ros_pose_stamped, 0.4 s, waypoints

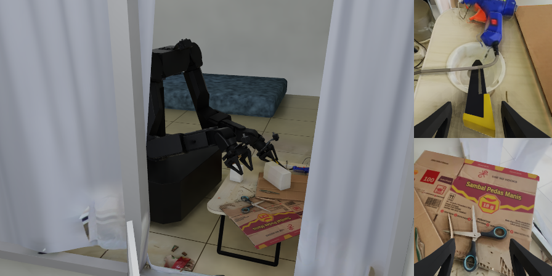R 636 -295 160, 69 -27 -67, -37 -93 0, 57. L 637 137 32, 73 7 -68, 12 -99 3, 51. Base. Camera 1122 -1673 827, -40 85 -34, 90 43 0
right_pose: {position: {x: 0.6361, y: -0.2947, z: 0.1596}, orientation: {x: 0.898, y: -0.171, z: 0.398, w: 0.076}}
right_gripper: {position: 0.0567}
left_pose: {position: {x: 0.6366, y: 0.1371, z: 0.0320}, orientation: {x: -0.915, y: -0.062, z: -0.399, w: 0.013}}
left_gripper: {position: 0.0509}
base: {forward: 0.0000, left: 0.0000, turn_left: 0.000}

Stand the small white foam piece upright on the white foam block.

right_pose: {position: {x: 0.6362, y: -0.2947, z: 0.1596}, orientation: {x: 0.898, y: -0.172, z: 0.398, w: 0.076}}
right_gripper: {position: 0.0581}
left_pose: {position: {x: 0.6335, y: 0.1357, z: 0.0432}, orientation: {x: -0.919, y: -0.068, z: -0.389, w: 0.012}}
left_gripper: {position: 0.0519}
base: {forward: 0.0000, left: 0.0000, turn_left: 0.001}
